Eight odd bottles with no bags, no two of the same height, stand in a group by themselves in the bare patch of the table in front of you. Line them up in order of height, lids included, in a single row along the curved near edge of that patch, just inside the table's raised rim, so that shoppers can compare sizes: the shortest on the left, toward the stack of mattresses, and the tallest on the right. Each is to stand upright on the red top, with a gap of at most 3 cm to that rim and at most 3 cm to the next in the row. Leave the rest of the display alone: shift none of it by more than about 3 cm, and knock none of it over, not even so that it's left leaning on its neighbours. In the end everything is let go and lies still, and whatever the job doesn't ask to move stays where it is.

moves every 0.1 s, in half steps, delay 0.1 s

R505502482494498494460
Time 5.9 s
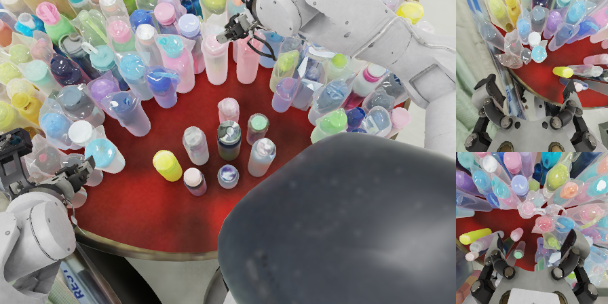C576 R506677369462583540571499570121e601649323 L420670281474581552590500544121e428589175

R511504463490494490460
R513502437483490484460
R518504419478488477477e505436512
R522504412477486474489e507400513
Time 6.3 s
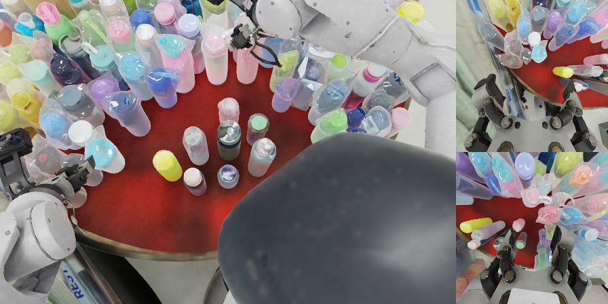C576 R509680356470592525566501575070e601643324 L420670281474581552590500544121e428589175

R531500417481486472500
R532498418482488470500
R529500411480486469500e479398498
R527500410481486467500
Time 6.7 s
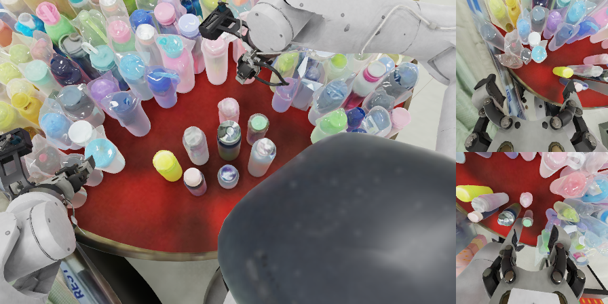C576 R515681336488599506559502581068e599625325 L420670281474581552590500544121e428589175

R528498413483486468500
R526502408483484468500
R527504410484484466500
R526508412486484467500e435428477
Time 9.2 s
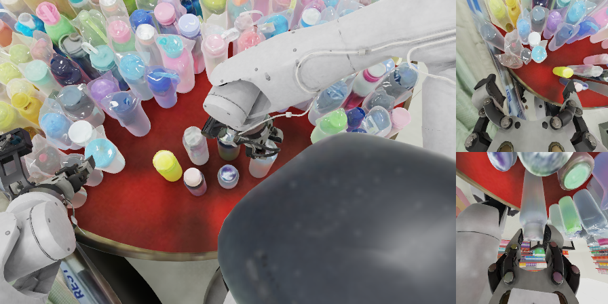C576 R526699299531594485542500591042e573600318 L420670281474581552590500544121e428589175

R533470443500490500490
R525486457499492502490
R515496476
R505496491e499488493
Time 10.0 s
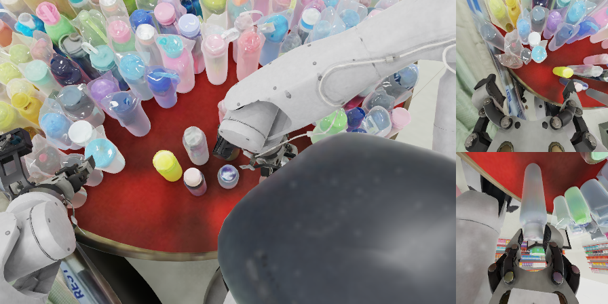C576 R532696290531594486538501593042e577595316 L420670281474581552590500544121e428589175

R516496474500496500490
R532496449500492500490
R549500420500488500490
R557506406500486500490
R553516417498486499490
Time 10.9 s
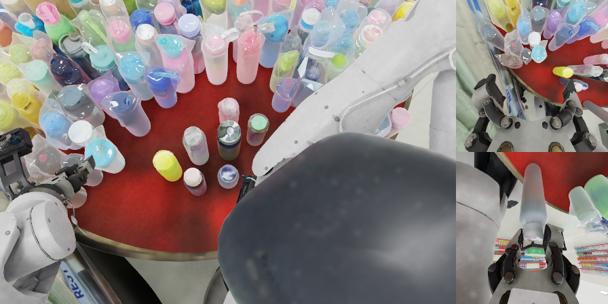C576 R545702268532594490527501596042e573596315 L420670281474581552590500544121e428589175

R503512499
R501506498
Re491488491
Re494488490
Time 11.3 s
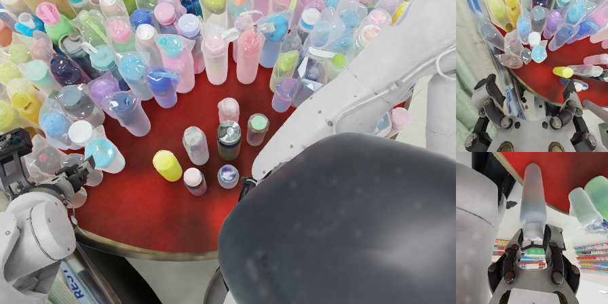C576 R545703267532594490527501596042e571596315 L420670281474581552590500544121e428589175

hold
hold
hold
R500498500500500500520
R500498500500500500520
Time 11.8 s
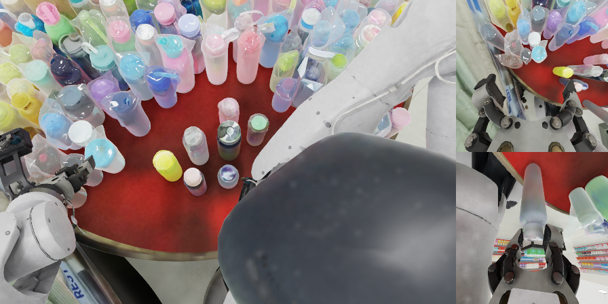C576 R545703268532594490527501596043e571594313 L420670281474581552590500544121e428589175

R500484500500500500518
R501470498e509460475
R496442503e526442464
R493420512
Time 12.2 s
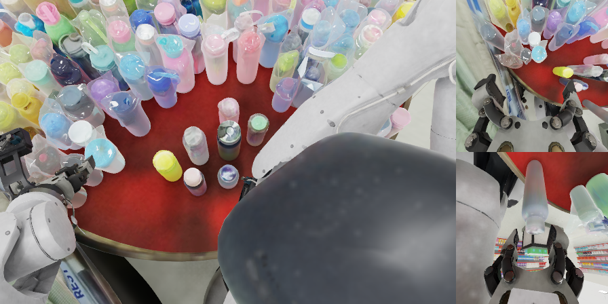C576 R546697267534594490527501596060e573589310 L420670281474581552590500544121e428589175

R465426524503494504511
R442440537502492505511
R416470555502488508507
R401492567502486508500
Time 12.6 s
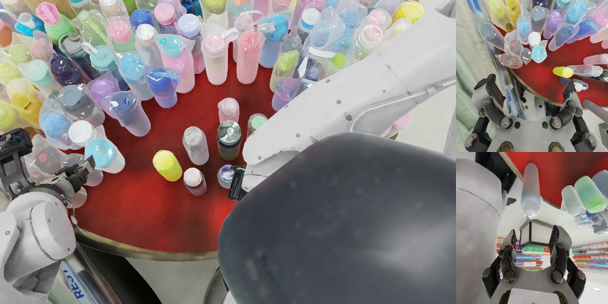C576 R536685274531595493521501598071e574583305 L420670281474581552590500544121e428589175

R397506570502486505500
R395512569502486505500
R395514569502486505500
R394514571500486504500
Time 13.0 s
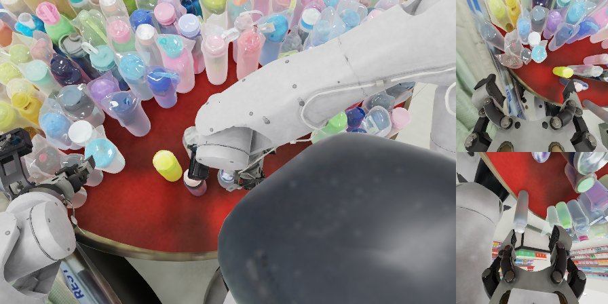C576 R514686289527596497509501600071e563586304 L420670281474581552590500544121e428589175

R394514571500486504500
R394516571502486505500
R397518565501486507500
R401522563499486506500
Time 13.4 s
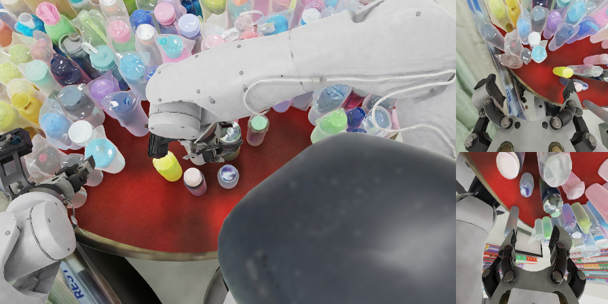C576 R493688303523597500498500600071e550595304 L420670281474581552590500544121e428589175

R427538547499490502500
R449552532499494502500
R477548513e466528487
R491538504e478512486
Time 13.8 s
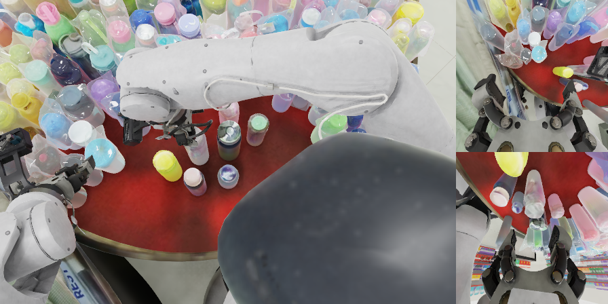C576 R481696311520598500493502600071e541604302 L420670281474581552590500544121e428589175

R501518503
R500508500
hold
hold
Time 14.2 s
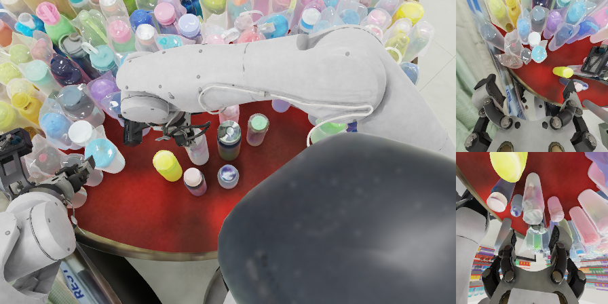C576 R481698311521598501493501600071e539605301 L420670281474581552590500544121e428589175

hold
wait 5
R500522500
R500546500
R503560499
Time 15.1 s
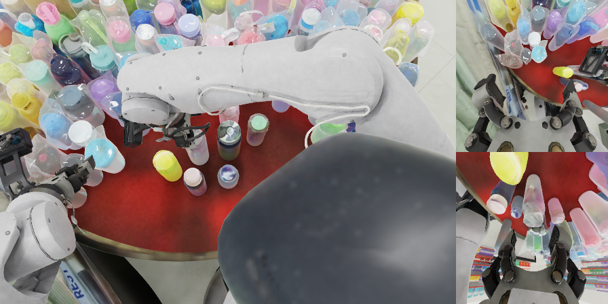C576 R481702311520598500492501600071e538607301 L420670281474581552590500544121e428589175

R503558499
R503540499501500498481
R502522501501500498481
R499506502502500501460
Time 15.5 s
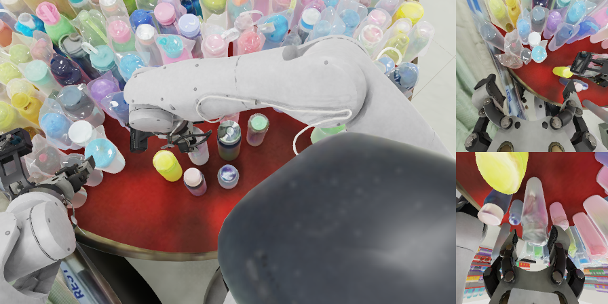C576 R481711310521598500492501600055e537611302 L420670281474581552590500544121e428589175

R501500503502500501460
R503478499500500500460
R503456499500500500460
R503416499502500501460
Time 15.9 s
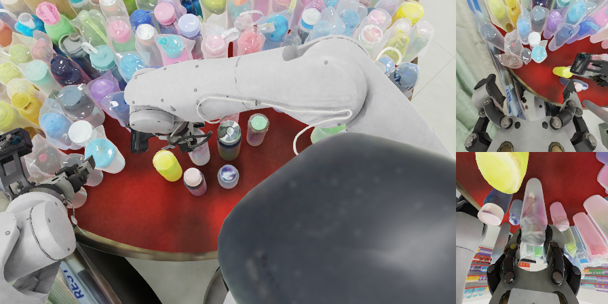C576 R482708310521598500492501600047e538608301 L420670281474581552590500544121e428589175

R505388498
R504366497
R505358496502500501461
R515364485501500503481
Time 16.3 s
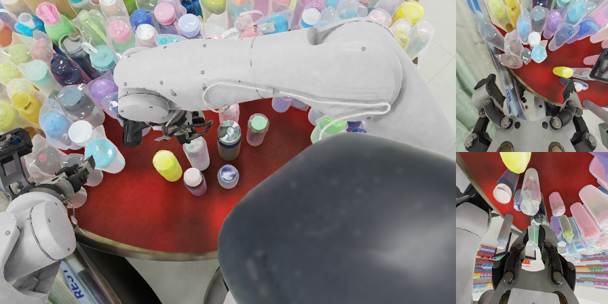C576 R484684308522598500492501600001e543597299 L420670281474581552590500544121e428589175

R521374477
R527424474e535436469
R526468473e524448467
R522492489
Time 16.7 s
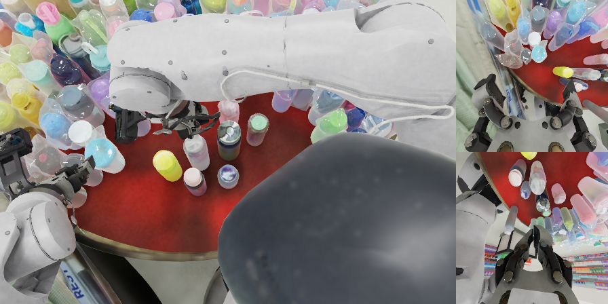C576 R488668303520598500492502600000e549586296 L420670281474581552590500544121e428589175

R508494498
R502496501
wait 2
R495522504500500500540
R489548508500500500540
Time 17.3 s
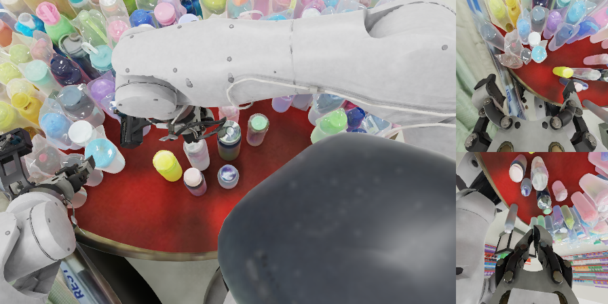C576 R488669303520598501492501600009e549586294 L420670281474581552590500544121e428589175

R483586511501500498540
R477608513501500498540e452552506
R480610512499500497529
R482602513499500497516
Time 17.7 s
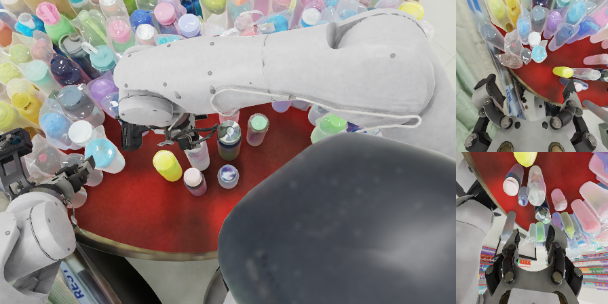C576 R484687305520598501492501600067e543593296 L420670281474581552590500544121e428589175

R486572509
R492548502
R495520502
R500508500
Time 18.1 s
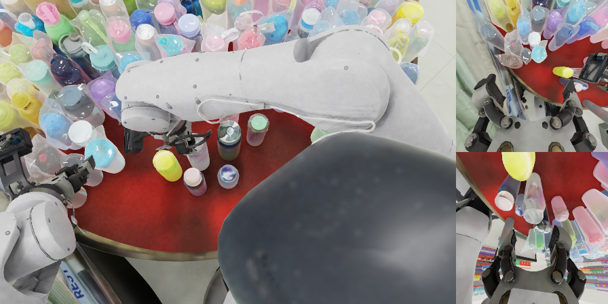C576 R482698306521598500493501600071e538600297 L420670281474581552590500544121e428589175

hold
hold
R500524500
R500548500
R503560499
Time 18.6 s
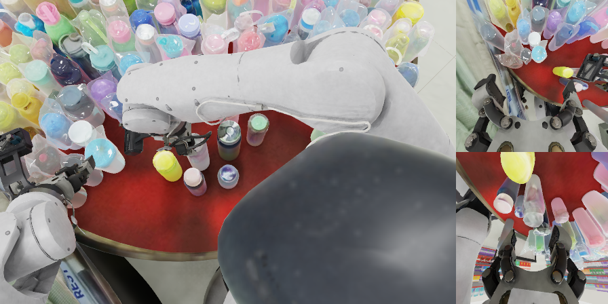C576 R482702306520598500492501600071e537603297 L420670281474581552590500544121e428589175

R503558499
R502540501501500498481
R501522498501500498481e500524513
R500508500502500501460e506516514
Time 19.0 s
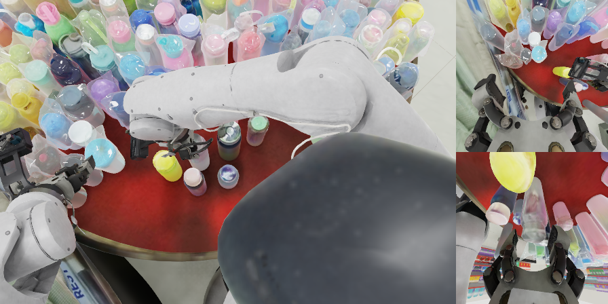C576 R482710307521598502492500600054e535607298 L420670281474581552590500544121e428589175

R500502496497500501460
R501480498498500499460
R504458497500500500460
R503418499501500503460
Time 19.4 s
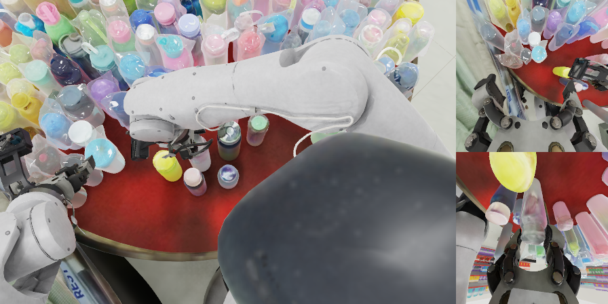C576 R482707306521598501492501600046e537606299 L420670281474581552590500544121e428589175

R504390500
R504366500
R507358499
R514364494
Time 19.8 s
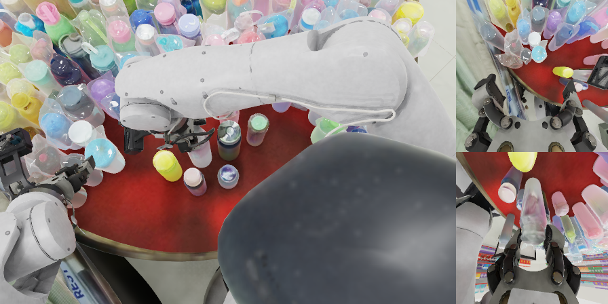C576 R484684305521598501492501600046e544594297 L420670281474581552590500544121e428589175

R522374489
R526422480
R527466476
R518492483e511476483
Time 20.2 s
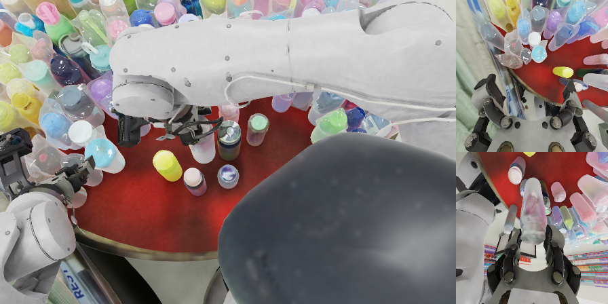C576 R489668301521598501492501600046e550585295 L420670281474581552590500544121e428589175

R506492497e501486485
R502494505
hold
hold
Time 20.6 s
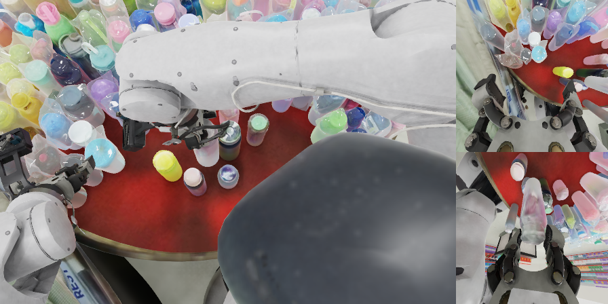C576 R490667301520598501492500600046e553582293 L420670281474581552590500544121e428589175

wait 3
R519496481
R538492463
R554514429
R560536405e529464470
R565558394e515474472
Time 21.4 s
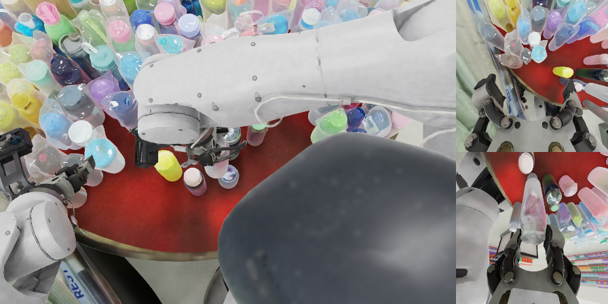C576 R499671287520598500493501600046e557577291 L420670281474581552590500544121e428589175

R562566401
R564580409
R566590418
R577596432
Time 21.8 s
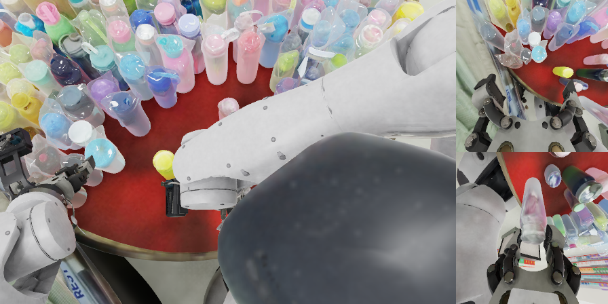C576 R511686269519598502493500600046e557576288 L420670281474581552590500544121e428589175

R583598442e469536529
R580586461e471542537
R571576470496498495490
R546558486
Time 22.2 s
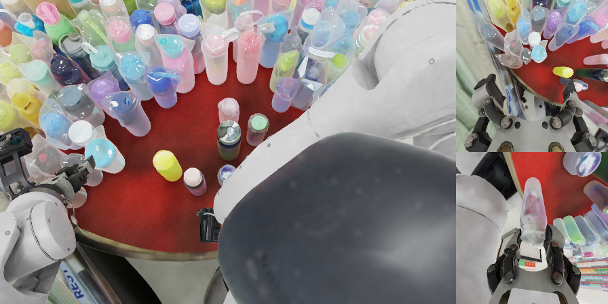C576 R525704261519598501492500600046e552581291 L420670281474581552590500544121e428589175

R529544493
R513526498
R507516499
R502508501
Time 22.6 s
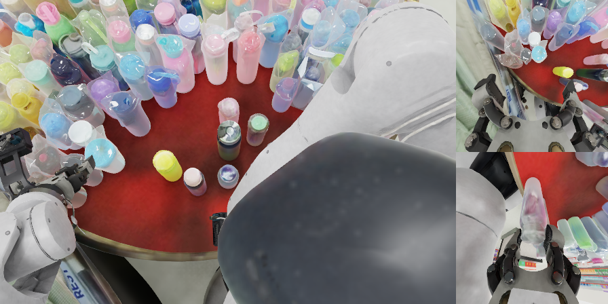C576 R529710260521598501492501600046e549585293 L420670281474581552590500544121e428589175

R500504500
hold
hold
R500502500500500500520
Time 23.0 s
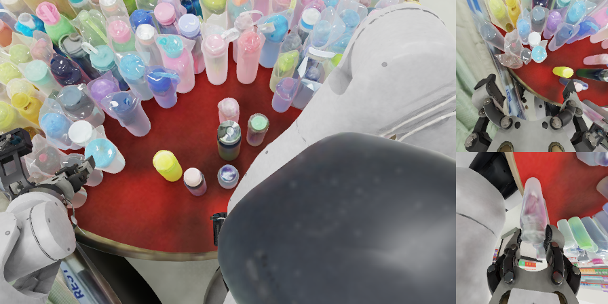C576 R529710260521598501492501600046e548585293 L420670281474581552590500544121e428589175

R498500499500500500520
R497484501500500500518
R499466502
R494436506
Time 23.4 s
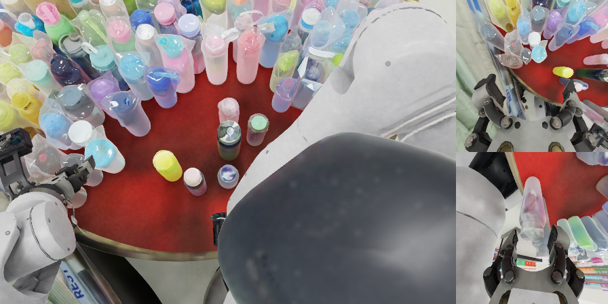C576 R529707261521598501492501600065e551583293 L420670281474581552590500544121e428589175

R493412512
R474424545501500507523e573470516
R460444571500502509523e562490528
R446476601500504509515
